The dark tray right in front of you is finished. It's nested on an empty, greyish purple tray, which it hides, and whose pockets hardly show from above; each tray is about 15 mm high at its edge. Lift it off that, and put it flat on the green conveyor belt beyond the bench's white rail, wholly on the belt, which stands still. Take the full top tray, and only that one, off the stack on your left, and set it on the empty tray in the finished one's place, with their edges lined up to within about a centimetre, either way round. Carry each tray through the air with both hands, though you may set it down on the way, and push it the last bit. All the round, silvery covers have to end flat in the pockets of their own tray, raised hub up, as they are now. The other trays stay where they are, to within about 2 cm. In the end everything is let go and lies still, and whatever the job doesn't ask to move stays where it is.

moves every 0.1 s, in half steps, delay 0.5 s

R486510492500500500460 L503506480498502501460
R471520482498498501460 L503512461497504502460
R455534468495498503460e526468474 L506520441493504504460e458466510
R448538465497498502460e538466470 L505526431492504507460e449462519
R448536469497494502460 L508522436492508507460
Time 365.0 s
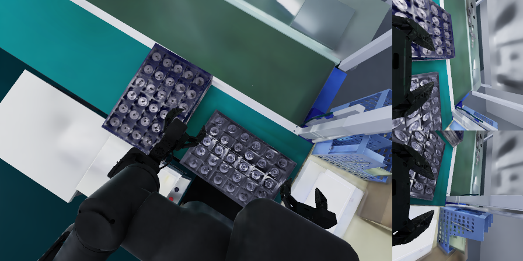C584 R593710228530558576593499464095e539639107 L494711287549558565578503438095e419640178

R449538467495496503466 L508522436491506505465
R448536465497498502478e517480486 L507522432491506505478e466474517
R447538463496498505490e524482486 L507522432493506504490e461476524
R444540465496494505500 L507528432493508504500
R445538464 L507532427491506505500
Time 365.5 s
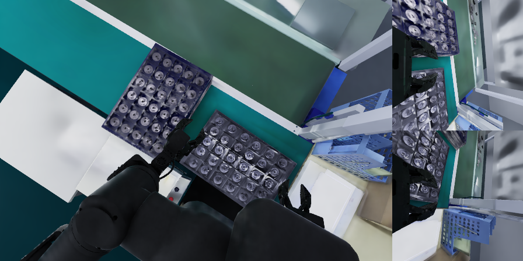C584 R585715224530558576593498464043e542634103 L495714276549562561576503435043e412634179

R448540465497498502500 L506530433491504505500
R448542465495498503500e510498497 L507536439491504505500e488500516
R451542466495496503500e515500498 L504546442492506507500e488510520
R452540467497494502500 L507546448493508504500
R460538474 L505544460493504504500
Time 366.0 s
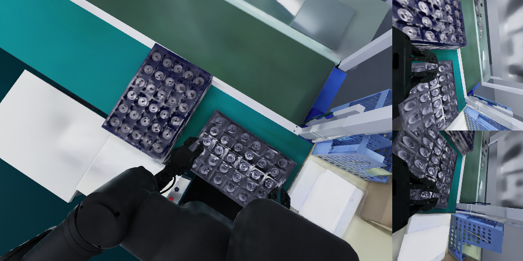C584 R573723216527560576594499467015e544630101 L497720261550567555573502432015e407629182

R467536477497498502500 L502542471495504503500
R474530482e511510503 L502538478497504502500
R479522487e517510502 L504532482
R482518489498496501500 L504522486498502501500e499514514
R486516492 L503518489e495512516
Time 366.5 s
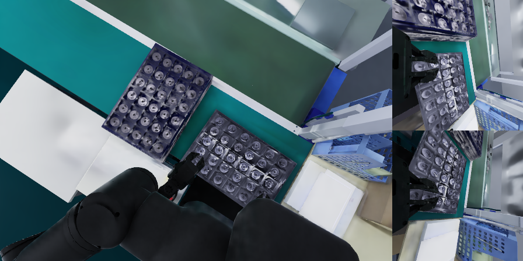C584 R562733208525562575595499469015e545629100 L498730246549573548570501428015e406629183

R490514494 L502516495499502503500
R490512494 L502514495
R491510496 L502514495
R491512496 L501514493498500501500
R491512496498498501500e513506502 L502514495
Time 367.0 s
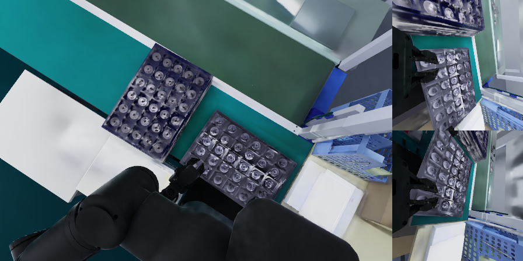C584 R556739204523564574595499470015e546631101 L498738241548575545568500427015e407633184

R494508497e516504500 L501510497
R497504499 L501506497e495506512
Le494504510
hold
hold
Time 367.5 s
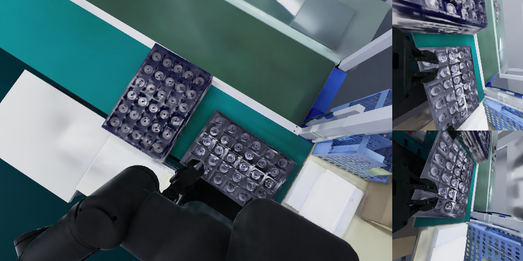C584 R554742202523564573596500471015e545633102 L498742239548576544567500426015e407634186

hold
hold
hold
hold
R501510497 L500510500
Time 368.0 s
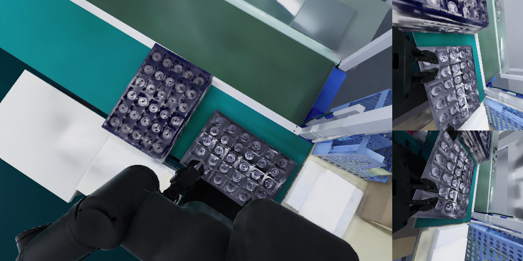C584 R554743202522564573596500471015e547634102 L498743239548576543568500426015e407635187

R501520497 L500518500
R502522499 L497520499
R501512502 L500512500
R501510502 L502512499
R498512501 L502512499
R498512501 L502510499
R499512503 L502510499e499508510
R499512503e511512508 L502512499e498510513
R499510503e512510505 L500510500
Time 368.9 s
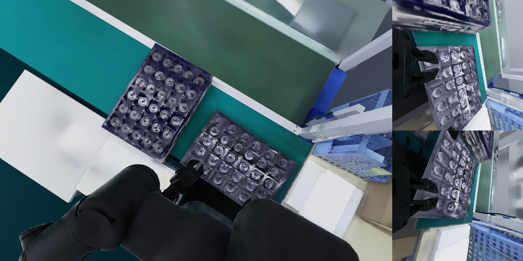C584 R554747201522564573596499472015e547636103 L498746239548576544567500426015e408637187

R499504503 L500504500
hold
hold
hold
R499502498500500500486 L498500501500502500485
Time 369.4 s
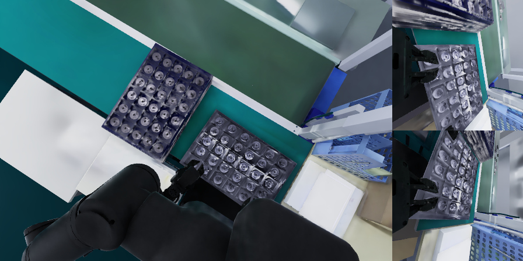C584 R554750201522564573596500471015e548638105 L498749238548576543567500426015e408639189

R499502498500500500486 L498500501500502500485
R501502497500500500491 L501500502500500500491
R501502497498500501491 L501500502500500500493
R501502497498500501491 L499500503500500500493
L500500500500500500493
hold
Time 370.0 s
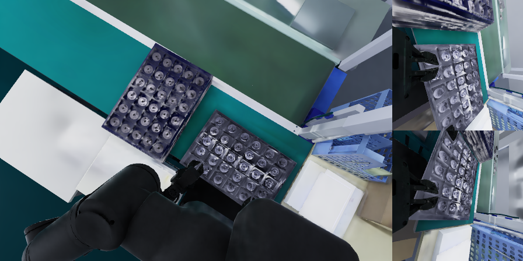C584 R554750202522564574596500471010e548639105 L498749238548576543567500426009e408639189

hold
R500490500 L500490500
R500480500 L500480500
R500466500 L500466500
R500458500 L501458502
